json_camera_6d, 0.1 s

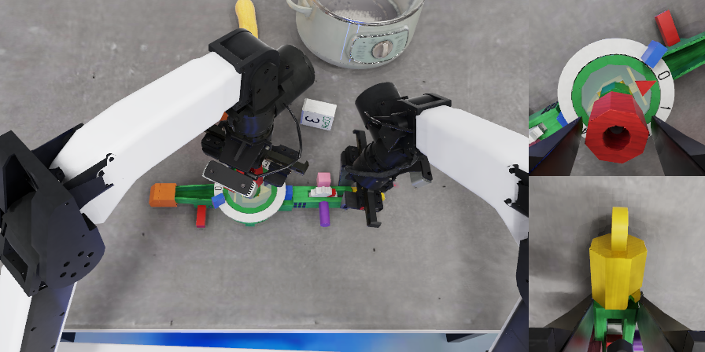R 135 35 753, -28 46 85, 0 88 -47, 30. L -21 -6 679, -2 46 89, -89 -41 19, 54. Camera 706, 2 -46 -89
{"right": {"position": [0.135, 0.035, 0.753], "rotation": [0.961, 0.128, 0.246, 0.003, 0.881, -0.474], "gripper": 0.030}, "left": {"position": [-0.021, -0.006, 0.679], "rotation": [-0.447, 0.789, -0.421, -0.894, -0.405, 0.190], "gripper": 0.054}}

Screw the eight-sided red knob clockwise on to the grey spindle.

{"right": {"position": [0.136, 0.035, 0.753], "rotation": [0.961, 0.127, 0.246, 0.005, 0.881, -0.474], "gripper": 0.000}, "left": {"position": [-0.022, -0.006, 0.675], "rotation": [0.087, 0.880, -0.466, -0.996, 0.072, -0.051], "gripper": 0.055}}
